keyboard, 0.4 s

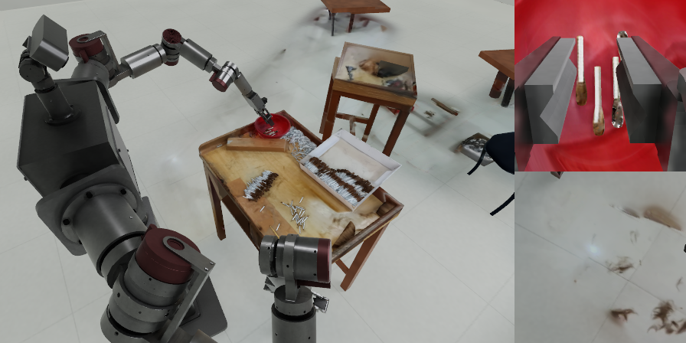R 110 767 263, 26 96 12, 89 -19 -41, 82. L 61 852 1141, 48 87 14, 54 -17 -82, 21. Camera 917, 0 73 69, 100 0 0

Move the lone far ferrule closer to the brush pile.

L> a6 r82 s36 i5 e13
